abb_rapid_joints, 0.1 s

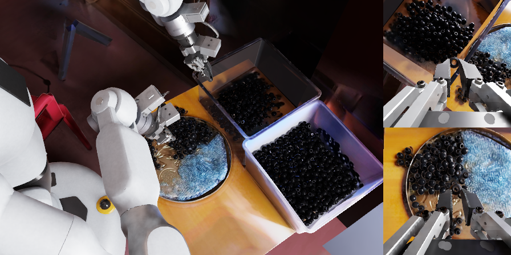R joints -4 57 -61 117 118 -13 79, 408 -17 115, 45 9 -89, 19 -98 0, 15. L joints -37 -51 87 -94 -101 39 -8, 573 92 191, 33 -32 -89, -69 -72 1, 15. Camera 273 -500 1018, 19 47 -86, 93 -37 0
T_ROB_R: MoveAbsJ [-3.5,57.0,-60.5,117.1,117.6,-13.3,78.6], vmax, fine, tool0;
T_ROB_R: g_MoveTo 14.8;
T_ROB_L: MoveAbsJ [-37.0,-50.8,86.8,-93.5,-101.4,38.6,-8.0], vmax, fine, tool0;
T_ROB_L: g_MoveTo 14.9;

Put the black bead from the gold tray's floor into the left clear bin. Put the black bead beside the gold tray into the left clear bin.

T_ROB_R: MoveAbsJ [-1.4,57.0,-62.6,117.2,118.2,-12.2,77.9], vmax, fine, tool0;
T_ROB_R: g_MoveTo 0.0;
T_ROB_L: MoveAbsJ [-37.1,-53.6,87.3,-88.0,-100.9,38.7,-5.1], vmax, fine, tool0;
T_ROB_L: g_MoveTo 0.0;
